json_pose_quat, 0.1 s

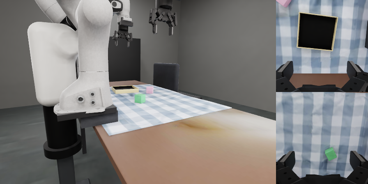R 332 -241 369, 0 0 -100, -100 -3 0, 85. L 321 254 350, -5 2 -100, -100 1 5, 85. Camera -125 -870 247, 45 87 -21, 89 -46 0
{"right": {"position": [0.332, -0.241, 0.369], "rotation": [0.000, 0.716, -0.698, 0.003], "gripper": 0.085}, "left": {"position": [0.321, 0.254, 0.350], "rotation": [0.012, 0.702, -0.712, -0.023], "gripper": 0.085}}

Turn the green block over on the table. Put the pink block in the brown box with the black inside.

{"right": {"position": [0.325, -0.218, 0.325], "rotation": [-0.011, 0.744, -0.668, -0.014]}, "left": {"position": [0.346, 0.226, 0.320], "rotation": [0.013, 0.743, -0.668, -0.022]}}
